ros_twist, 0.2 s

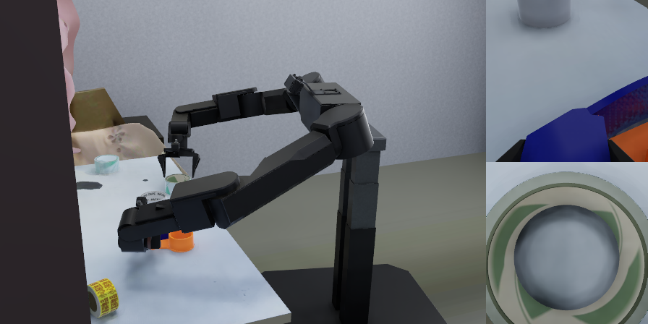R 547 -339 49, 6 40 -91, 99 -16 0, 99. L 638 103 48, -15 -93 -34, -99 16 0, 43. Base. Camera 542 1593 796, -11 -93 -34, -99 12 0

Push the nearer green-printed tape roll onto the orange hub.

right_twist: {linear: {x: 0.011, y: 0.023, z: -0.003}, angular: {x: -0.03, y: -0.02, z: -0.01}}
right_gripper: {position: 0.100}
left_twist: {linear: {x: 0.000, y: 0.000, z: 0.000}, angular: {x: 0.00, y: 0.00, z: 0.00}}
left_gripper: {position: 0.026}
cmd_vel: {linear: {x: 0.000, y: 0.000}, angular: {z: 0.00}}
